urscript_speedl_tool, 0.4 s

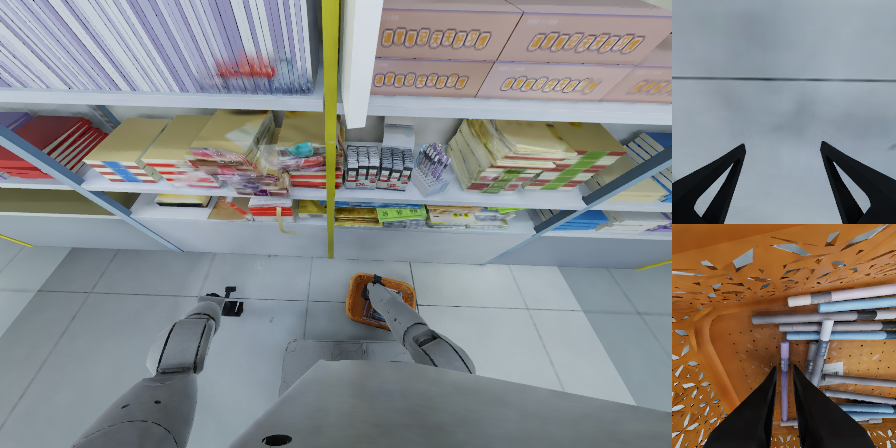R 197 1129 234, 0 100 7, 92 2 -39, 19. L -513 1104 157, 0 100 0, 100 0 -1, 89. Base. Camera 1153, 1 85 53, 100 -1 0

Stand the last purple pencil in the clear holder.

speedl(in_tool([0.001, 0.001, 0.015, 0.00, 0.01, 0.00]), a=5) # right
rq_move(198) # right
speedl(in_tool([0.000, 0.000, 0.000, 0.00, 0.00, 0.00]), a=5) # left
rq_move(3) # left
set_base([0.000, 0.000, 0.000])
